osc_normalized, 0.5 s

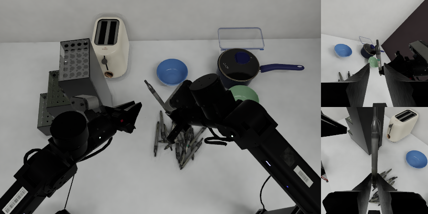R 284 -19 296, 39 61 -70, 81 -58 -6, 10. L 276 69 352, 69 -68 -24, -43 -66 62, 27. Camera 0 0 902, 44 1 -90, 0 -100 -1

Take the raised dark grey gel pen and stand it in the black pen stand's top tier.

[0.003, -0.002, -0.004, -0.011, 0.004, 0.007, 1.00, -0.003, -0.087, -0.069, -0.064, 0.063, -0.013, 0.42]
